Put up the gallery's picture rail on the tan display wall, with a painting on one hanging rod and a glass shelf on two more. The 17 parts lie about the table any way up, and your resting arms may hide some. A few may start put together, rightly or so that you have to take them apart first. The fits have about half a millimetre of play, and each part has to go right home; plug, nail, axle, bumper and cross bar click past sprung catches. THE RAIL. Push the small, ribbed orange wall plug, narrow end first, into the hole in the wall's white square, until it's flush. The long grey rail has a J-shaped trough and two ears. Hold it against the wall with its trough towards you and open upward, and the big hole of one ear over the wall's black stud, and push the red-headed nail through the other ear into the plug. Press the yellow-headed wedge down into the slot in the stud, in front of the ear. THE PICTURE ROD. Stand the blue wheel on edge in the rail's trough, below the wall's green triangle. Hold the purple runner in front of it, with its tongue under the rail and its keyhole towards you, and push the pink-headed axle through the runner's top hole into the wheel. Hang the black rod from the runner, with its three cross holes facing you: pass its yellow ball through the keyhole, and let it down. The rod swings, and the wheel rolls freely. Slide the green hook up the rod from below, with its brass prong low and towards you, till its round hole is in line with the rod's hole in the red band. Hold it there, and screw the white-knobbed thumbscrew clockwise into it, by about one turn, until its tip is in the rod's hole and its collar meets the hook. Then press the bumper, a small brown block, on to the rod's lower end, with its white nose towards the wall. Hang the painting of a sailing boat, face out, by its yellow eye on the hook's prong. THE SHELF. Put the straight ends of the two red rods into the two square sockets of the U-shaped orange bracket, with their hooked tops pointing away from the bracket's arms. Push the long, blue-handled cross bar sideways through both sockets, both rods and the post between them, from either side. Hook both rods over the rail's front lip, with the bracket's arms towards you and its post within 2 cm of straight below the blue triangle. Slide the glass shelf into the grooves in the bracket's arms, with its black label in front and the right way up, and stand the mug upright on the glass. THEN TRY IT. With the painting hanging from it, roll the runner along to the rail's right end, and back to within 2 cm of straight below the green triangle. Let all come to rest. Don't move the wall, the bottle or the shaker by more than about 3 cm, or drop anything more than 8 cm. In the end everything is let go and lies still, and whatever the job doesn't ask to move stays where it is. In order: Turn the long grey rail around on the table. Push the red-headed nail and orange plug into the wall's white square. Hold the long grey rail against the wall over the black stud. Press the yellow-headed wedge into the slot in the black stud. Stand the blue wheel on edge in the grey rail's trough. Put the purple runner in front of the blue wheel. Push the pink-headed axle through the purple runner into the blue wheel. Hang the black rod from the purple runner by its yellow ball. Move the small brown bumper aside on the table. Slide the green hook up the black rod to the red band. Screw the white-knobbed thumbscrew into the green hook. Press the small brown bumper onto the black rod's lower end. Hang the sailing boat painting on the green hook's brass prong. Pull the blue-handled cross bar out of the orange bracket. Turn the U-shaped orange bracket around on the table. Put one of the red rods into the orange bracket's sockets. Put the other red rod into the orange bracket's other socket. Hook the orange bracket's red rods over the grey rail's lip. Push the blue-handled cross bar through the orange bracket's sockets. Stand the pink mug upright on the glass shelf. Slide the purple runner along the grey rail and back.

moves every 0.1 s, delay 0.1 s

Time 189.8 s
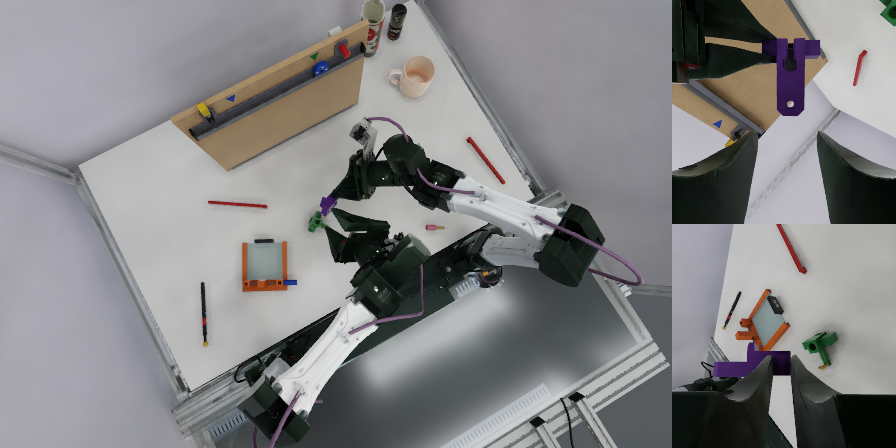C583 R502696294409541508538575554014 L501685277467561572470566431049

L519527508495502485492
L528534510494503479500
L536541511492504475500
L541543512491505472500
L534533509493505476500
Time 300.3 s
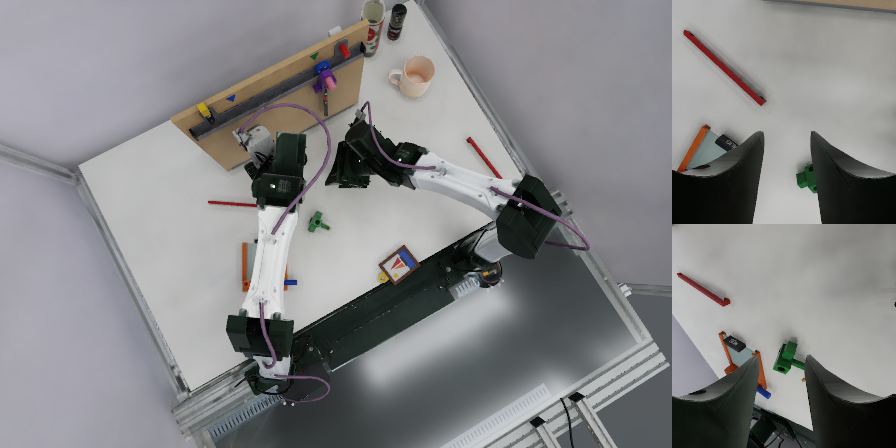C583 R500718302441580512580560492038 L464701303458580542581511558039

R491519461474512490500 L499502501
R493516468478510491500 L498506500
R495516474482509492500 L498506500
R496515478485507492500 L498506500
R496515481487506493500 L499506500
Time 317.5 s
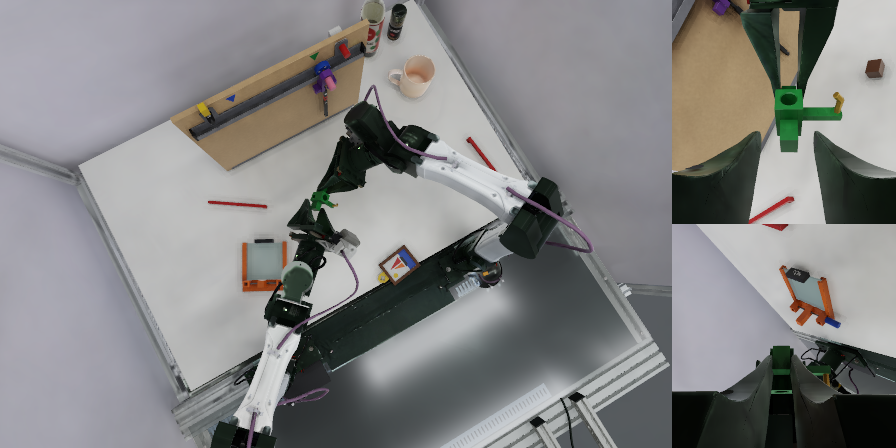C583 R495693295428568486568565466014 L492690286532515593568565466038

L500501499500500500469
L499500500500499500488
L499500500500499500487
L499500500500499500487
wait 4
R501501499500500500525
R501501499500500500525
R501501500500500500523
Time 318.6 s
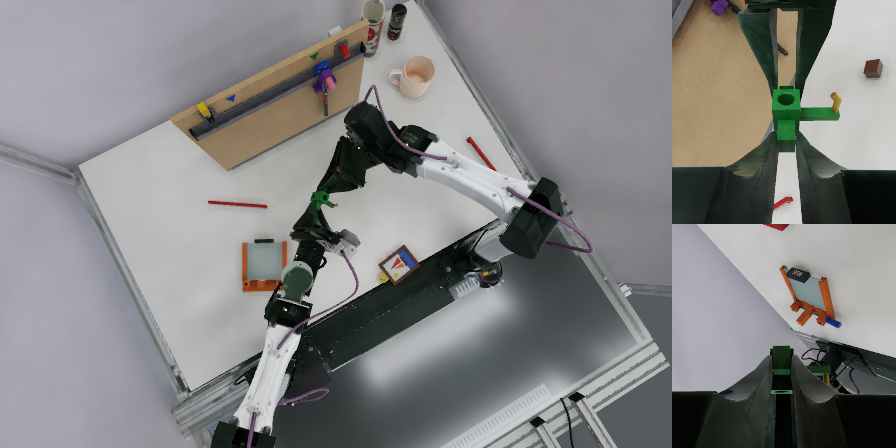C583 R495693295428568486568565466025 L493690286533515593568564465014

R500500500
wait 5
R509490502
R518482504
R527474506
R532465507
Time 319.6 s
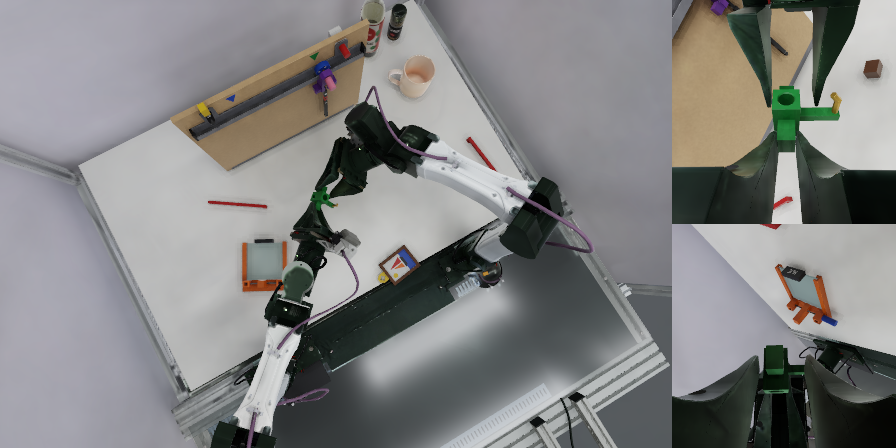C583 R497694295430569485570563466038 L493690286533515593568564466014

R524467506502500503500
R514473503503499503500
R505481500502498503500
R502486501502499502500
R501486502502499503500
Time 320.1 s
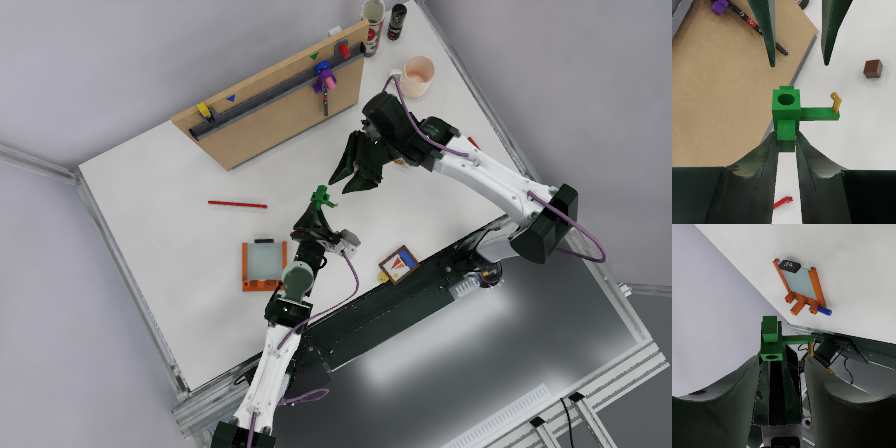C583 R504688296430570485570563465038 L493690286533515593568564466014

R500485503502500503500
R500486503502500503500
R500490502
R501494501
R501497501
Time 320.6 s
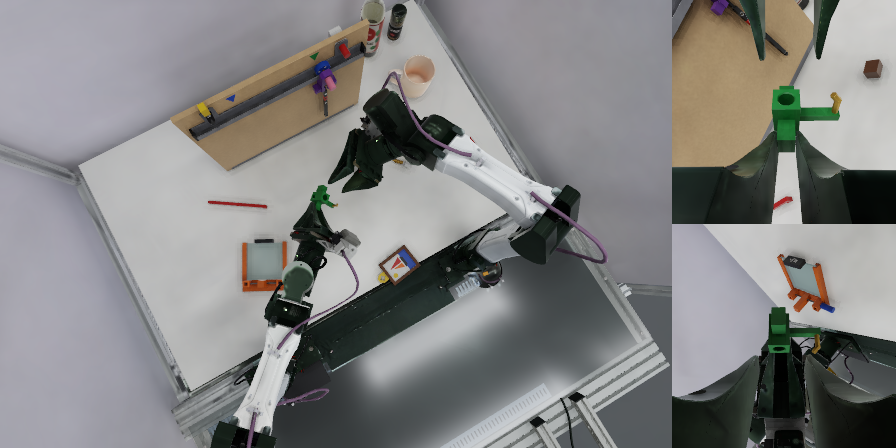C583 R503685296429569486569565467038 L493690286533515593568564466014

hold
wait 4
R508497504504499501500
R516494508509497502500
R527490512514496502500 L503498512502504503490
R535489513518494502500 L507496524504507506490
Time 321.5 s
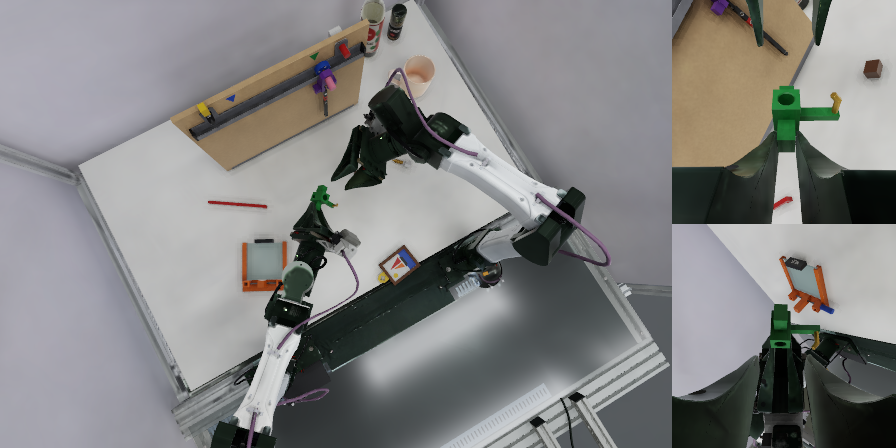C583 R506683298427568489568567470038 L493690286533515593568564466014

R538491512520492502500 L512494537506511509490
R539495512521492501500 L514491545508514510490
R532501509517492499500 L513488539509514509490
R529508508516491498500 L514488539511515510490
R527514508515491497500 L515491539512517511490
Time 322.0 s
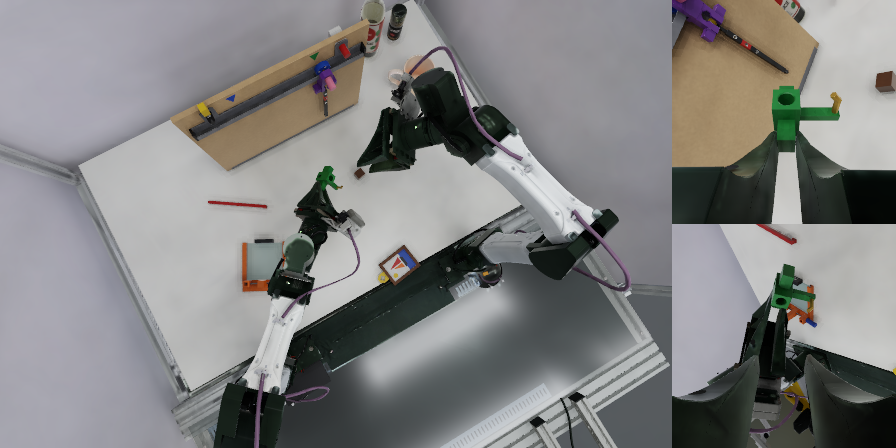C583 R520674305423564503564577494038 L497691300542515590558571461014

R526516508514491497500 L515493540512517511490
R525520508514490498500 L513499542513517512490
R523523508515489498500 L512501541514518512490
R519524507514489498500 L511501537514517511490
R516530509515488498500 L508506536514517511490
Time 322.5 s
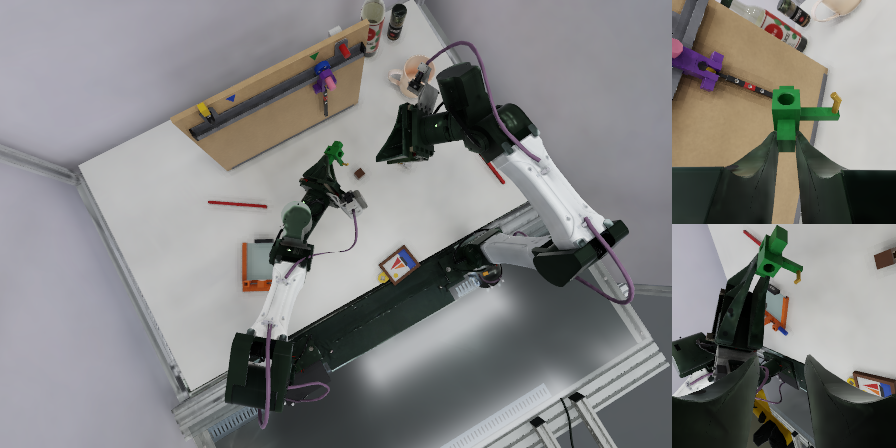C583 R530677309424564508565575514038 L501693317555511583543582461014

R514532511517487499500 L507509535515518512490
R510531510516488500500 L507508530514516511490
R510532512518488500500 L504516529515516511490
R510532513520487500500 L503521527516517512490
R509528512518489500500 L502517524515516510490
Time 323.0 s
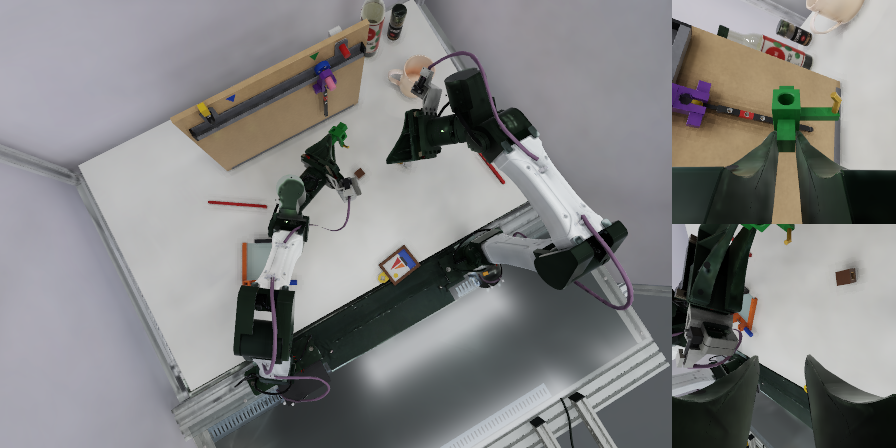C583 R536686311424565510564570532038 L503698329566507575529590466014

R510530513519488500500 L499524522515516511490
R511531514520487500500 L498527519516517511490
R509528512518489500500 L499521515515515509490
R512531512519488500500 L496530513514515509490
R513533512522486500500 L495534509514515510490
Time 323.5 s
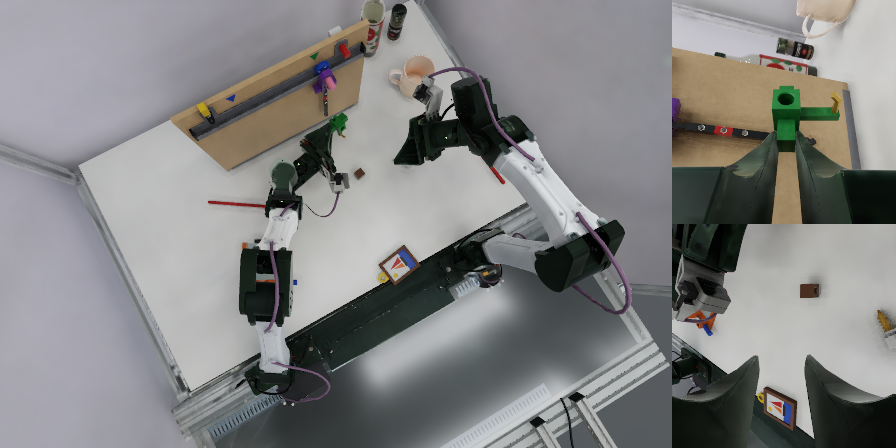C583 R541696315424564513560561552038 L502708339576503565514596478014

R517538511524485499500 L495534509516515510490
R518540512526484498500 L493537506514514509490
R517538511527484498500 L493533500512513508490
R517536511528483498500 L495527498510511507490
R517535509528483497500 L495520497509509505490
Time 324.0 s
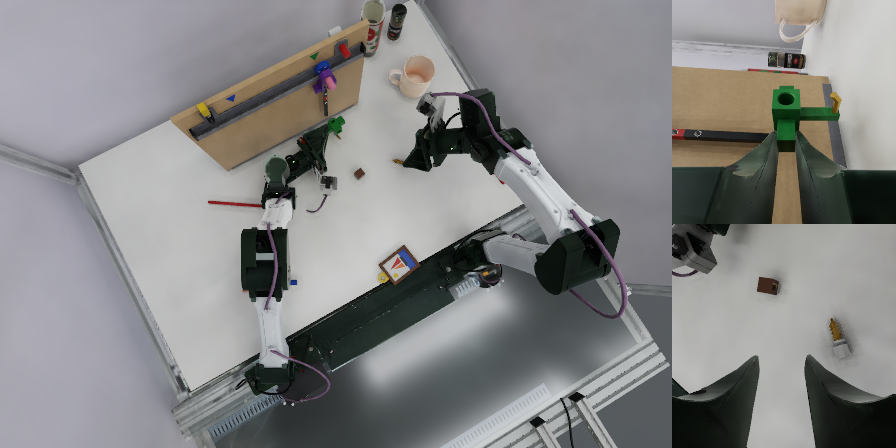C583 R549708318424563518553543573038 L500721343584501554504600492014

R517534508528483497500 L496517497507508504490
R515534506527484497500 L496514497505506503490
R513531505525486497500 L496512496502504503490
R508524504520488498500 L496509497501503502490
R503520504516490499500 L494508502
